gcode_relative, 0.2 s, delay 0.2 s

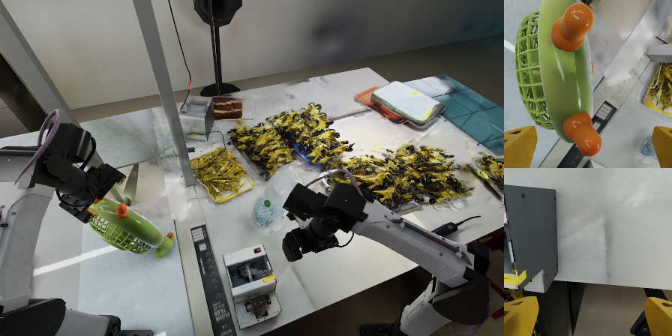R 186 -122 208, 3 12 -99, 34 -93 -10, 74. L 285 397 317, 36 3 -93, 80 -52 29, 80. Camera -78 44 852, 65 -4 -76, -2 -100 3

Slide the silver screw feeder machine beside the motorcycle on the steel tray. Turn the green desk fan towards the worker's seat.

T1 G91 G1 X-3.3 Y17.5 Z-4.8 A-1.1 B0.4 C-0.7 S57.0
T2 G91 G1 X-1.3 Y-0.9 Z0.4 A0.0 B-0.1 C-0.2 S94.0
